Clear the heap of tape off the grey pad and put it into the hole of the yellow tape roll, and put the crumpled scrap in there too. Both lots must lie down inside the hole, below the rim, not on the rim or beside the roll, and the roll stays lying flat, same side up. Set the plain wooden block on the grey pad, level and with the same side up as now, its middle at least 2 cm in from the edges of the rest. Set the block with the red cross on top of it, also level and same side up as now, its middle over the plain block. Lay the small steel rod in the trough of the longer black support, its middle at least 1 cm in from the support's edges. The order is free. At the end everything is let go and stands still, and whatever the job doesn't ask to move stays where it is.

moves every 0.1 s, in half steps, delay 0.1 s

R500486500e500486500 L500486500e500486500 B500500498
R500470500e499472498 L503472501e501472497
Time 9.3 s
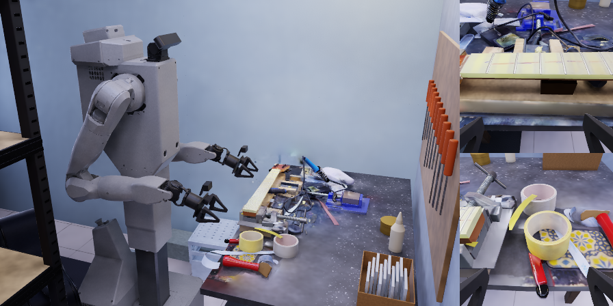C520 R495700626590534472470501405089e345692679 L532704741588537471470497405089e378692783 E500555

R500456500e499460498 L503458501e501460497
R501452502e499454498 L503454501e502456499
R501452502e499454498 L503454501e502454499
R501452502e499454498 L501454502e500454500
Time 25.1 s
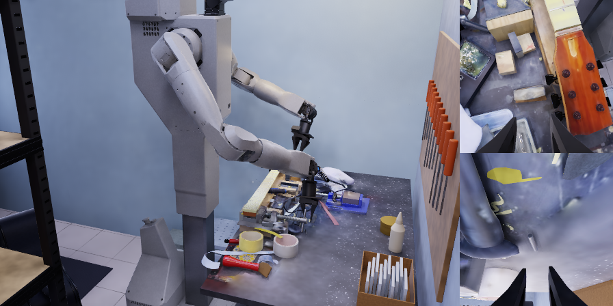C520 R580717645493586450599500485020e499628620 L585689775470585456416500555030e511614853 E500555

R502496499
R502496499
R503496501
R503496501
R503496501
R501496502
R500496500
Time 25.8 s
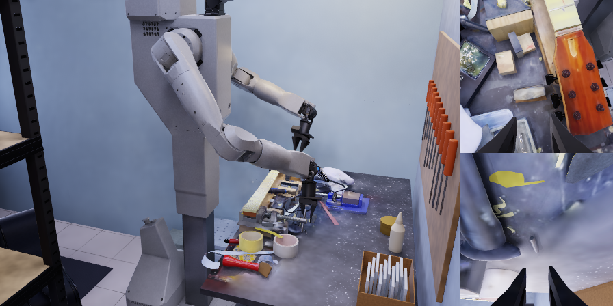C520 R579718646492586450599500485020e499628621 L585689775470585456416500555030e511614853 E500555

R500496500
R500496500
R500496500
R500496500
hold
hold
hold
hold
R500496500
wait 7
R498504494
R496510489
R495514485
R492516488
R494512489
R497506492e485514511
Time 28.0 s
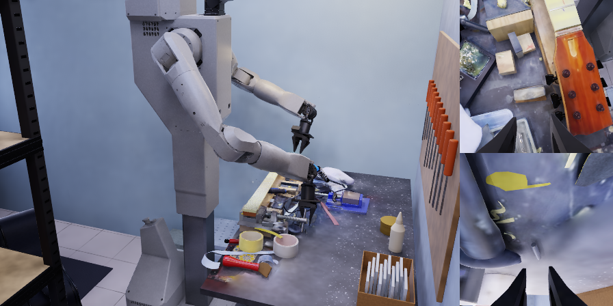C520 R579721644492586450599500485020e498629621 L585689775470585456416500555030e511614853 E500555

R498504494e483516512
R491512492
R486518496
R495510497
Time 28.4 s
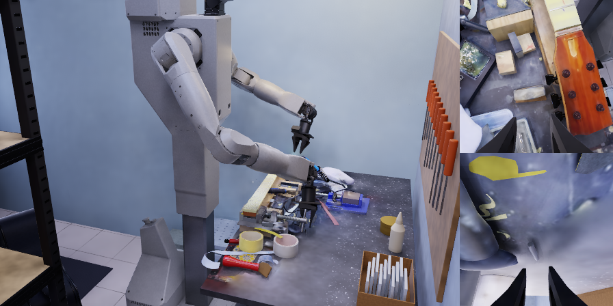C520 R578722642492586450599500485020e495631622 L585689775470585456416500555030e511614853 E500555

hold
R503496501
R501496504
R501496502
R503496501
R502496499
R501496502
R500494500
R500496500
hold
hold
hold
R500496500
hold
R500496500
hold
R500496500
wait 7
R499502498
R501508496
R499508498
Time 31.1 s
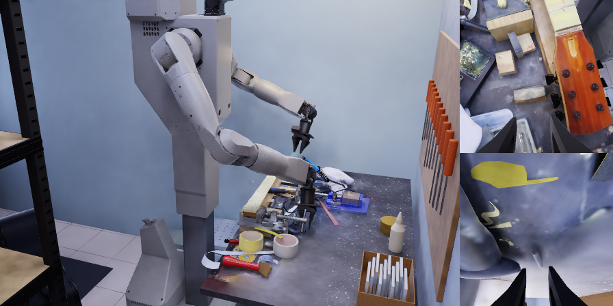C520 R578724641492586450599500485020e495632623 L585689775470585456416500555030e511614853 E500555

R496512501
R497514503e490514520
R497510505e489516523
R492514507
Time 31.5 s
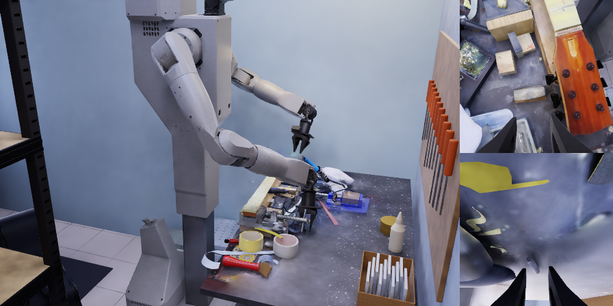C520 R579725640493586450599499484020e494633625 L585689775470585456417500555030e511614853 E500555

R490518508
R495514504
R500500500
R500500500500500500500
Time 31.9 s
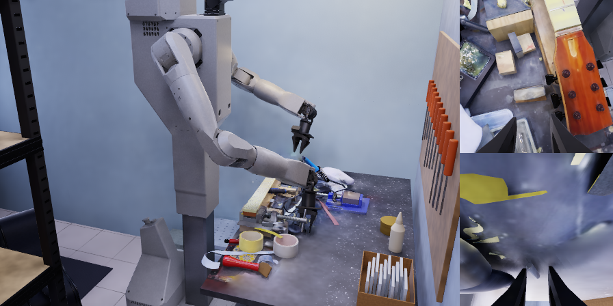C520 R579726640491586450599500483020e494634627 L585689775470585456417500555030e511614853 E500555

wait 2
R498502501500500500495
R498502501500500500495
R498502501500500500491
R496502501501500502492
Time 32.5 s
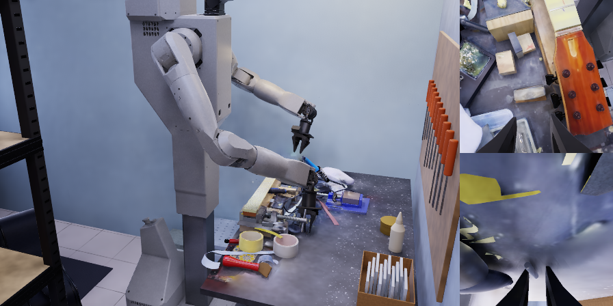C520 R579726640492586450599499484013e494634627 L585689775470585456417500555030e511614853 E500555

R494500500501500502494
R490500501501502502495
R491500503501500502495
R492500503501500502495
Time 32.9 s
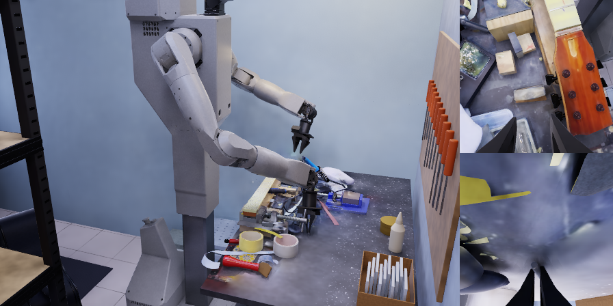C520 R580726640493586450599499484005e494634627 L585689775470585456417500555030e511614853 E500555

R492500503
R494500502501500502505
R494500502
R494500502
R496500501
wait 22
R498484511
R499470522504500499500
R502450550513500489500
R516428566521498474500
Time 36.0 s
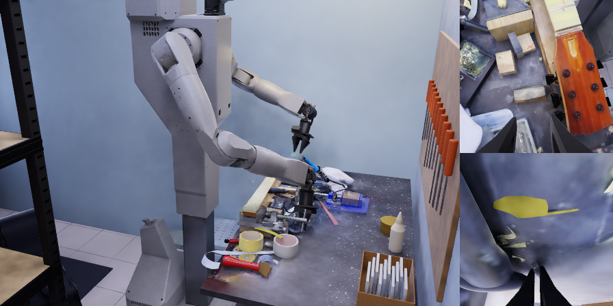C520 R576725645490587453599502483005e492635626 L585689775470585456417500555030e511614853 E500555

R510430566520498477500e454512484
R503442554514498480500e454518496
R493458553511500484500
R496472539508500487500
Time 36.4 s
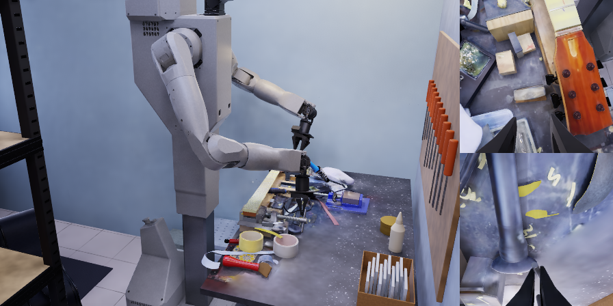C520 R575715658500594465598493483005e485637623 L585689775470585456417500555030e511614853 E500555

R503468535506500487500
R503460539506502485500e473518520
R503450552507502483500e465524527
R503468541504502488500
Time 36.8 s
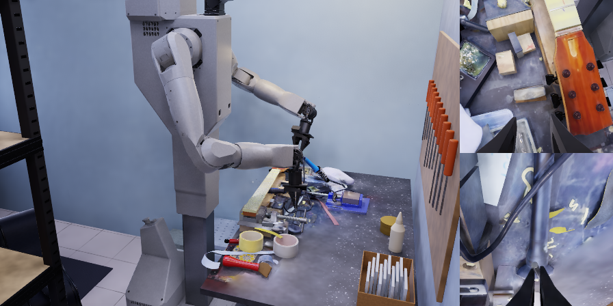C520 R571711667504595471598490481005e479640624 L585689775470585456417500555030e511614853 E500555

R488482553506500494500
R496474550504504488500e474522536
R494466557506504485500e465528546
R500474544504502488500
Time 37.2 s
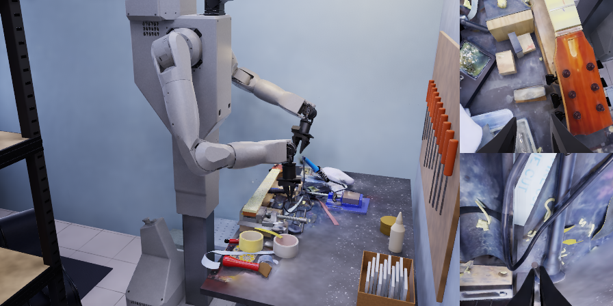C520 R566708677506597475597488478005e474644629 L585689775470585456417500555030e511614853 E500555

R486490553504502494500
R493490549501506491500e471524558
R496488552501506489500e461530572
R498490545501504491500e464526569
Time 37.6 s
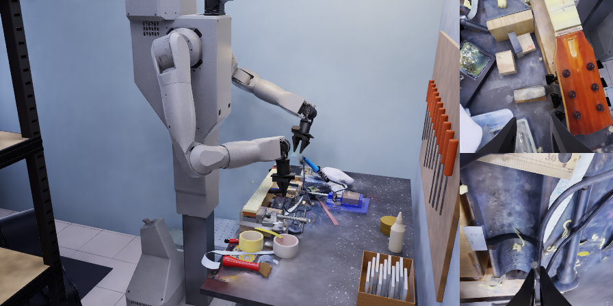C520 R561708686507597477596487475005e468649637 L585689775470585456417500555030e511614853 E500555

R490510546503502497500
R506516525499504496500
R519512506496506493500e481514561
R522506503495506491500e473514570
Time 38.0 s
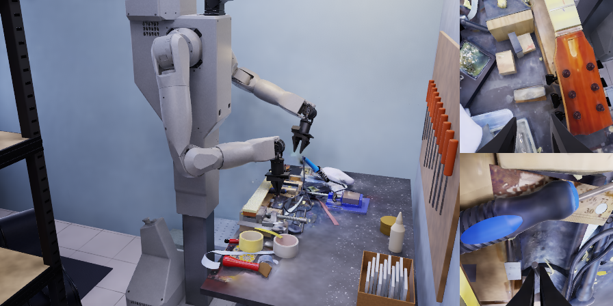C520 R556713696505598480596489473005e462653648 L585689775470585456417500555030e511614853 E500555

R511506515497504492500
R499512523
R516504499e481504551
R529500480496502493500e479504558
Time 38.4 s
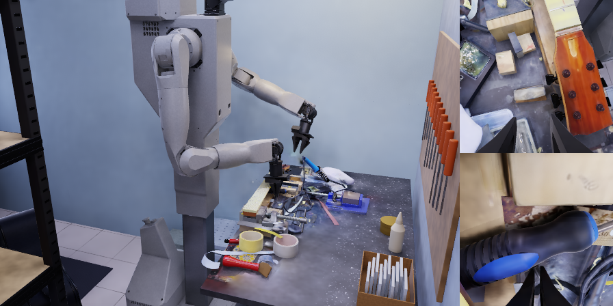C520 R554716699505598480595489472005e457656658 L585689775470585456417500555030e511614853 E500555

R522504490498502494500
R506508511
R517502494498500494500e485500549
R515498489e488500544
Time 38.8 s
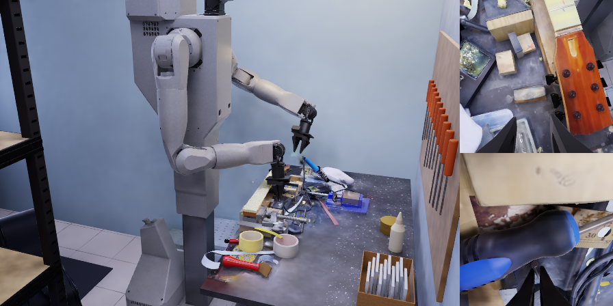C520 R557718698507598480595487471005e454657665 L585689775470585456417500555030e511614853 E500555

R509500495497502497500
R506498498497500499514
R510496486497502497512
R514496485497502497509
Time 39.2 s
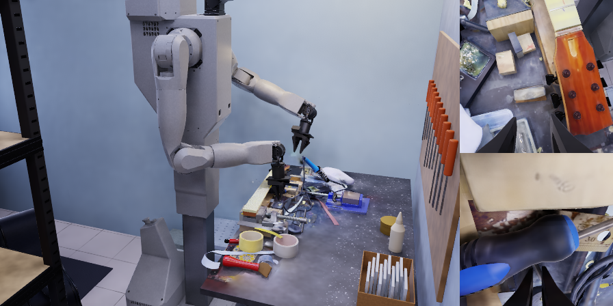C520 R557718699508598479595486471011e452657670 L585689775470585456417500555030e511614853 E500555

R510496486
R510496486
R507496489
R508496491
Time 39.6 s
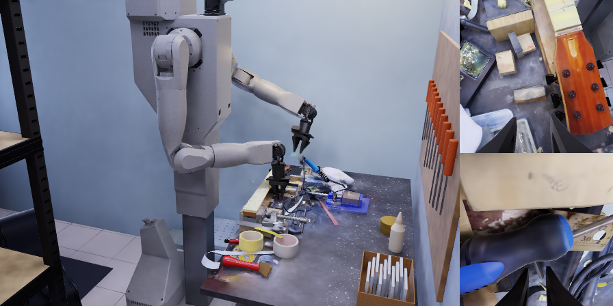C520 R557718698508597479595486471016e452657670 L585689775470585456417500555030e511614853 E500555

R508496491
R506496492
R506496492
R506496492
R504498492
R506498492
R504496492
R504496492
R506496492
R506498492
R506496492
R504496492
R506496492
R506496492
R506496492
R506498492
R506496492
R504496492
R506496492
R506498492
R506496492
R504496492
R506496492
R506496492
R503482497
R502464499
R505430515502492499500e489498535
R517402530507486496500e490496546
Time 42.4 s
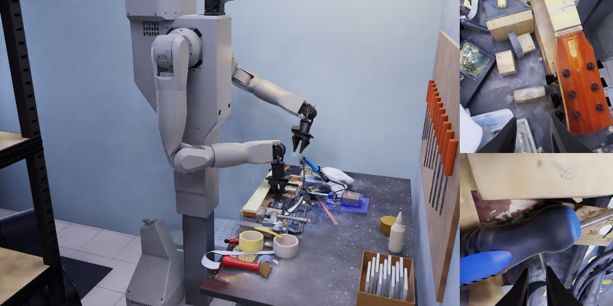C520 R556716697505597478595489471016e453657671 L585689775470585456417500555030e511614853 E500555

R528400571516480497500
R535408592519472500500
R538438549509482497508e544492504 Le502498499
R546462537505486496508
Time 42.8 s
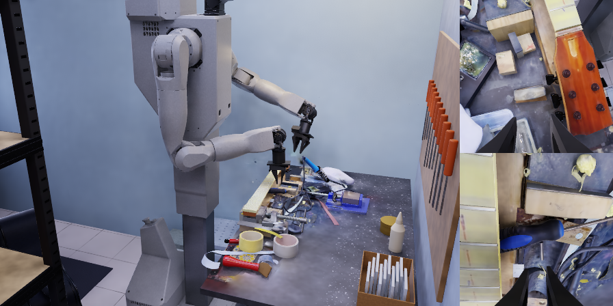C520 R557702709505599488599494484017e454657677 L585689775470585456417500555030e511614853 E500555

R549480545506484500505
R549486557509480503500
R548490562510484499500
R541500545505488496500
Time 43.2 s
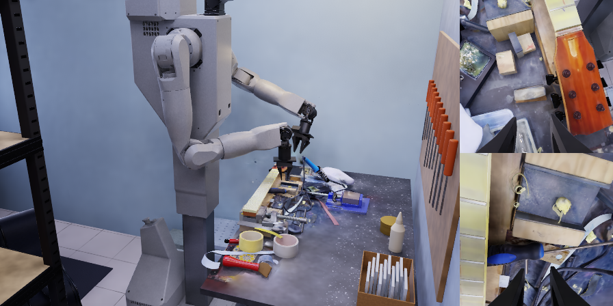C520 R564701717503600494600497494023e463655679 L585689775470585456417500555030e511614853 E500555

R529510530503492497500e535490492
R524508521502494499500e534490482
R527502510501496497500
R529494499498498494500
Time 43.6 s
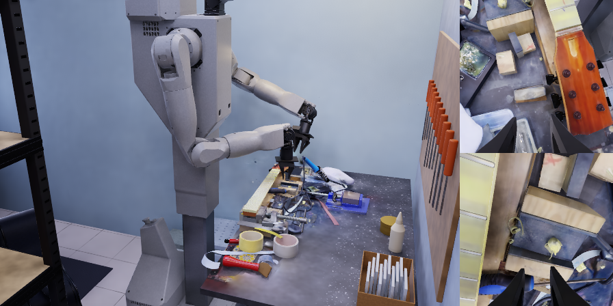C520 R567705725501600497600499501023e468654680 L585689775470585456417500555030e511614853 E500555

R519494506
R516496509e521494480
R515498512e523492473
R521496499
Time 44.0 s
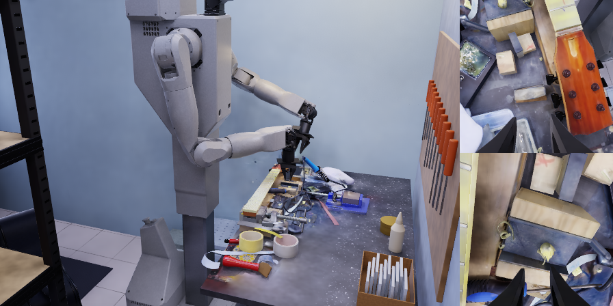C520 R568707727501600498600499501023e471654679 L585689775470585456417500555030e511614853 E500555

R524498490498500494500
R516498499
R511492502e512494485
R511486502e511494484
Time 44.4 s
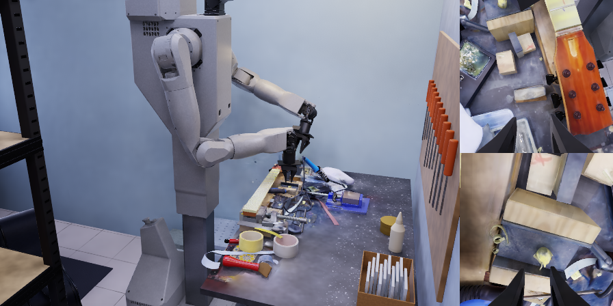C520 R569709726501600497600499501023e473653677 L585689775470585456417500555030e511614853 E500555

R516484497500498494500
R517484494500500494500
R514484497
R509486503
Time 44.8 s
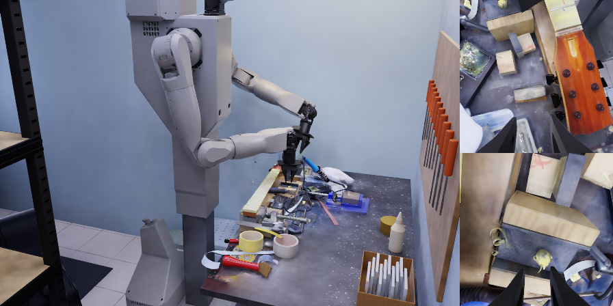C520 R569709727502600497600498502023e474653676 L585689775470585456417500555030e511614853 E500555

R507490502
R504494501
R503496501
R500496500
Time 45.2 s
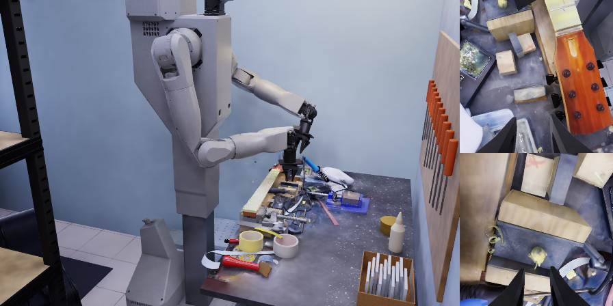C520 R571708727503600498600497502023e474653676 L585689775470585456417500555030e511614853 E500555

R500496500
R499508498501504497500
R501518496505506496500
R498524494506506498500
R491520499e497498484
R489518499e504496482
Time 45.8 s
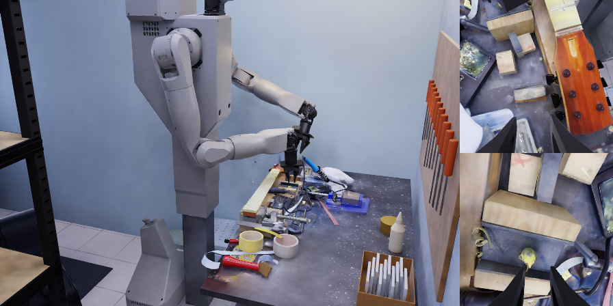C520 R572710726507600500600493498023e473653676 L585689775470585456417500555030e511614853 E500555

R497516492498502501500
R506512492
R503514495
R499514498
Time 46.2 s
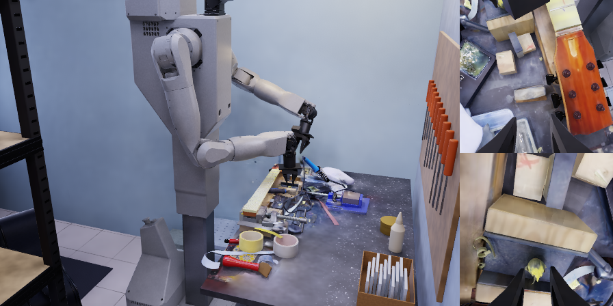C520 R571714726506600500600494498023e473653674 L585689775470585456417500555030e511614853 E500555

R500508500e503496491
Re503496491
R502498499502500499495
R499498496500500500495
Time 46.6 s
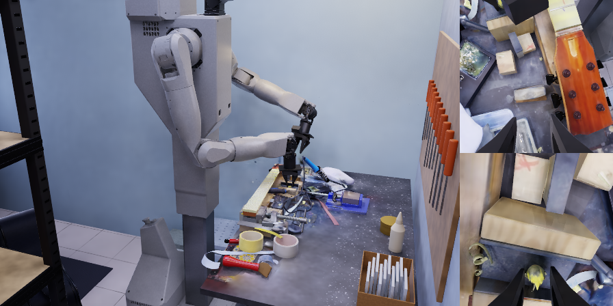C520 R572715726506600500600494498022e474653674 L585689775470585456417500555030e511614853 E500555

R496500495500500500492
R497500499500500500492
R497500499500500500493
R498496501500500500495
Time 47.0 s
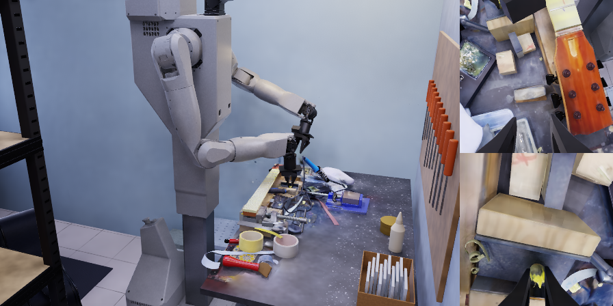C520 R572715726506600500600494498012e474653673 L585689775470585456417500555030e511614853 E500555

R500496500500500500495
R500496500500500500495
R501496502500500500495
R500498500500500500506
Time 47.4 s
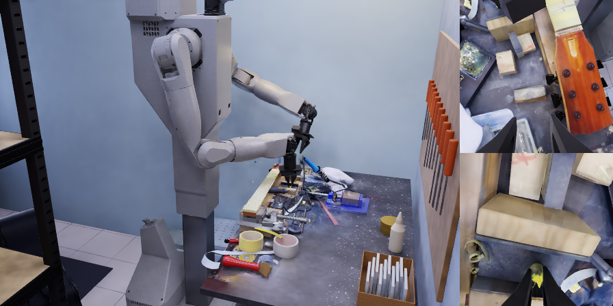C520 R572715726506600500600494498010e474653673 L585689775470585456417500555030e511614853 E500555

hold
hold
hold
R500496500
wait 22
R498478501
R496458499499498498500
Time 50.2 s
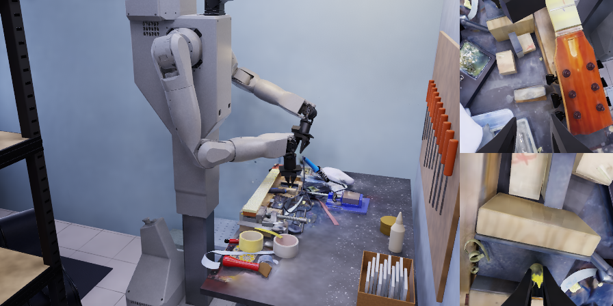C520 R571715725506600500600494498010e473653672 L585689775470585456417500555030e511614853 E500555

R476434479495484491500
R457426460490472489500
R454440438491472492500
R461460429494476496500e477490402
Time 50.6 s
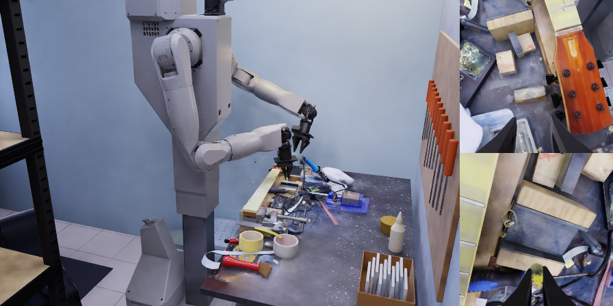C520 R566702723511599498599489511010e470654663 L585689775470585456417500555030e511614853 E500555

R466466431497478497500e480486403
R474474450497484499500
R480474448497486499500
R476470447500482500500
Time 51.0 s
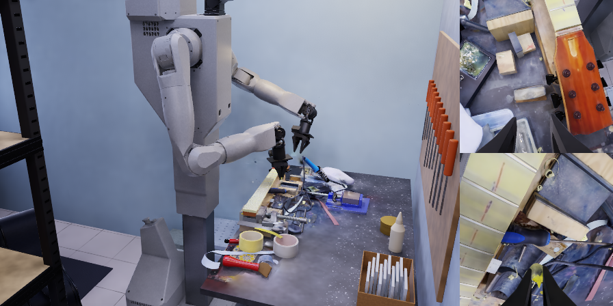C520 R559698711512599498596489524010e465653647 L585689775470585456417500555030e511614853 E500555

R469470434500480500500
R478482440498488501500e491474423
R476486443499488503500e493470422
R477480438501482502500
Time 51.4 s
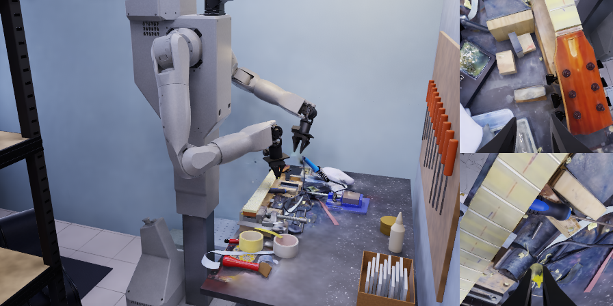C520 R553694701511599500593489535010e461650635 L585689775470585456417500555030e511614853 E500555

R478472427500480500500
R483482438498488501500
R478488442499488503500e491462431
R474484443501484502500e491454423
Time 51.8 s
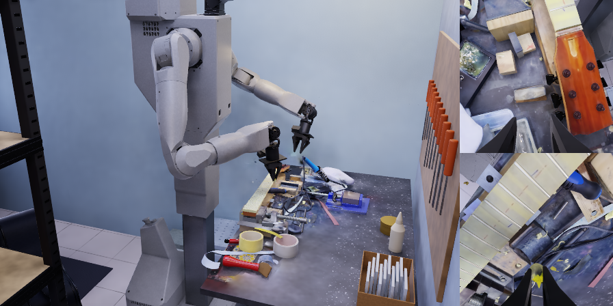C520 R548691690510599502589490545010e458644622 L585689775470585456417500555030e512614853 E500555

R474480424499480503500
R487486430496488501500
R484490440499488503500
R478490442501484502500e483452438
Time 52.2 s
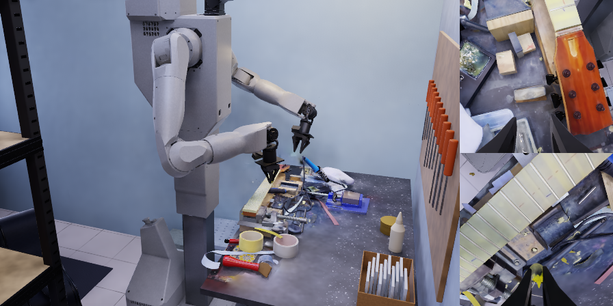C520 R544689679508600503584492554010e454637609 L585689775470585456417500555030e512614853 E500555

R470488430499482504500e478442429
R481490431495488504500
R486490435496490501500
R479494439501484502500
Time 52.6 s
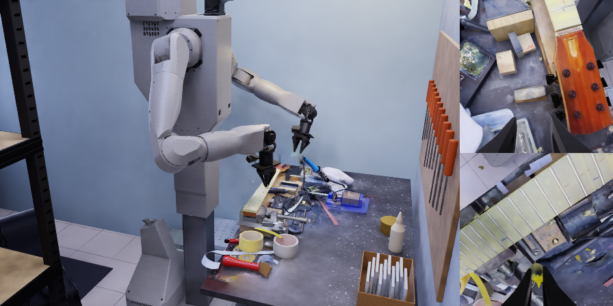C520 R539688668505600504578494563010e450629599 L585689775470585456417500555030e512614853 E500555

R470494430499482504500
R476498436496490506500
R481498439497490503500e485452461
R478502442501484504500e480448460
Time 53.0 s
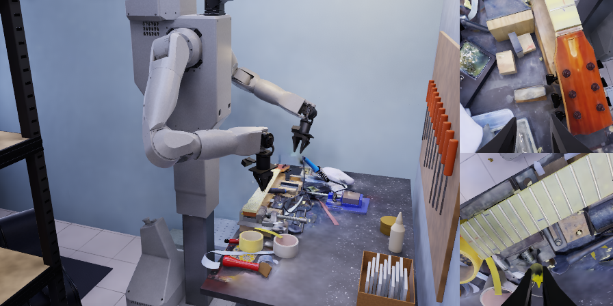C520 R534687657502600504571496570010e445621591 L585689775470585456417500555030e512614853 E500555

R474500422497484505500
R481498432495490504500
R484504440497490503500
R481510439499486503500
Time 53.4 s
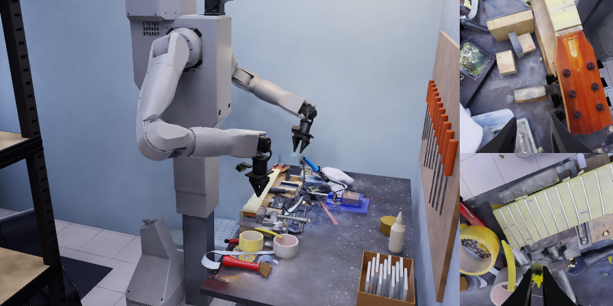C520 R529688645499600503563498578010e441613585 L585689775470585456417500555030e512614853 E500555

R473514427497486503500
R478510436495492504500
R480516441497490503500
R478526446499486503500
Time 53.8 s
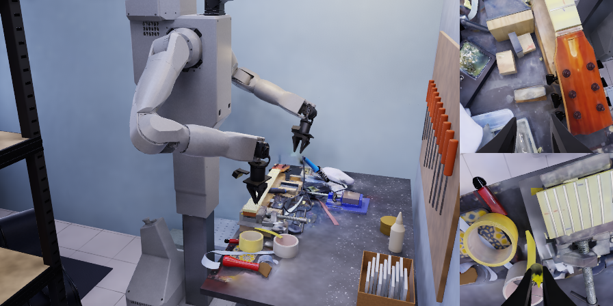C520 R527690634497600502556500583010e437606580 L585689775470585456417500555030e512614853 E500555

R470532436497486503500
R474524443495492504500
R480532454498494501500
R484546459499494496500
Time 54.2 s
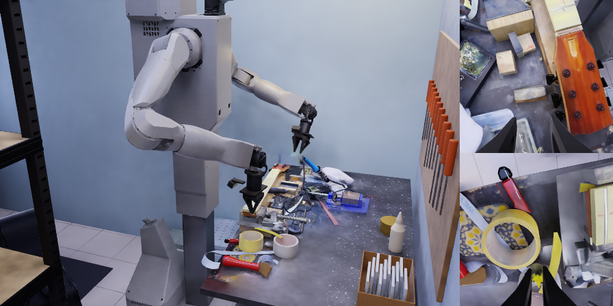C520 R523696623497600501549501587010e434602578 L585689775470585456417500555030e512614853 E500555

R474558456497492499500
R473544463497496503500
R486544477498498501500
R497548491501500497500
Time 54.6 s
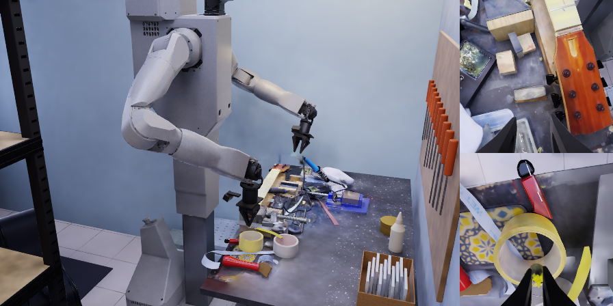C520 R519706617498600500546501589010e431602579 L585689775470585456417500555030e512614853 E500555

R500550494501500496500
R494544500
R496534499
R500520500
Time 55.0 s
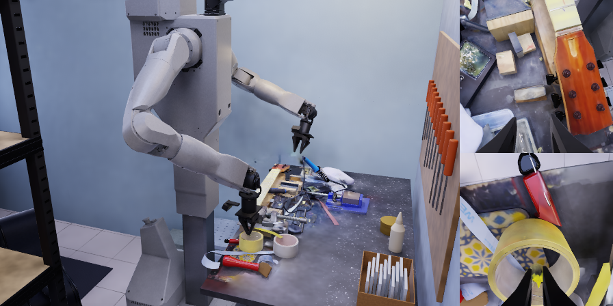C520 R519714615500600500545500589010e431605580 L585689775470585456417500555030e512614853 E500555

R504516499
R504516499
R503516501
R503516503
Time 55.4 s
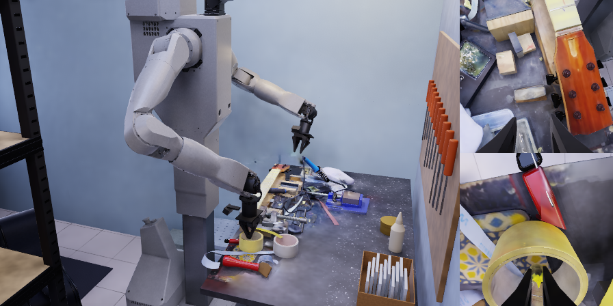C520 R520717614500600500546500589010e432607581 L585689775470585456417500555030e512614853 E500555

R503514503
R503514501
R503510501
R503504501
